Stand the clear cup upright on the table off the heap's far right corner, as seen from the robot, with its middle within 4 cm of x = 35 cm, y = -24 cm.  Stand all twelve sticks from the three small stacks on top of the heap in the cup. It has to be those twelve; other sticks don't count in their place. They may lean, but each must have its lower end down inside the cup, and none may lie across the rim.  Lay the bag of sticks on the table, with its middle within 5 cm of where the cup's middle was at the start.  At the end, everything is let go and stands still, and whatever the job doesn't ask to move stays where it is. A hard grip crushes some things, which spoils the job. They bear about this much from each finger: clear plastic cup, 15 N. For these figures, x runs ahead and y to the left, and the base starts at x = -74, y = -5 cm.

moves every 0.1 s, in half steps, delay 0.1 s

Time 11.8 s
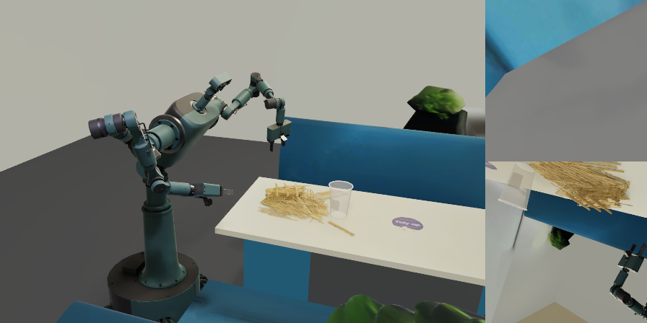C519 R484667633577532556436533569086e411578565 L553688833497597524424513437086e521599878 E500543

B519497500
B519497500
B518496500
B518496500
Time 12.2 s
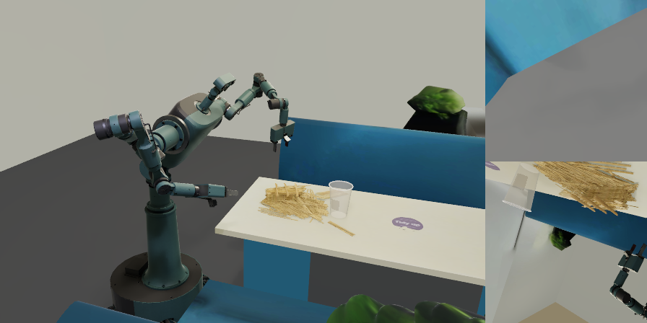C519 R489667630577532556436533569086e416578563 L557688831497597524424513437086e526599876 E500543

B518496500
B519497500
B519497500
B519497500
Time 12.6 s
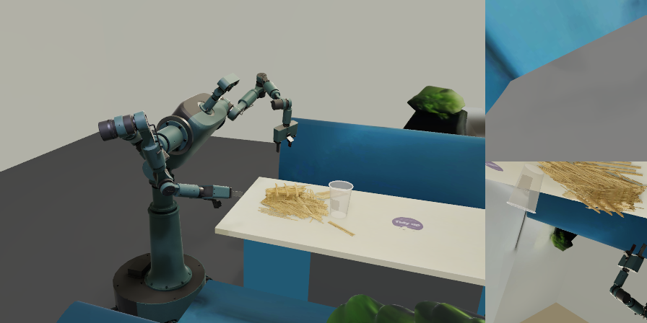C519 R493667628577532556436533569086e420578561 L561688829497597524424513437086e530599874 E500543

B518497500
B518497500
B518497500
B518497500
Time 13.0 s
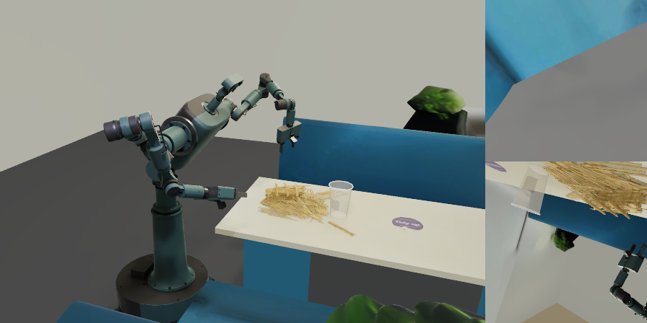C519 R497667626577532556436533569086e425578559 L566688827497597524424513437086e534599871 E500543

B519497500
B519497500
B519496500
B519496500
